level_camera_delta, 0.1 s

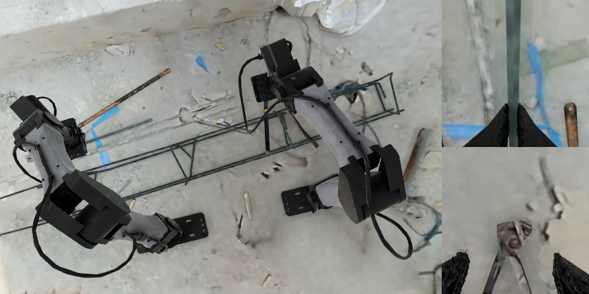R 135 937 254, -8 95 29, 96 -1 29, 74. L -391 975 90, -5 100 -4, -32 2 95, 9. Camera 1004, 0 100 9, 100 0 0

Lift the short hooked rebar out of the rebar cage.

R499505510503500502501 L502514510501501500491
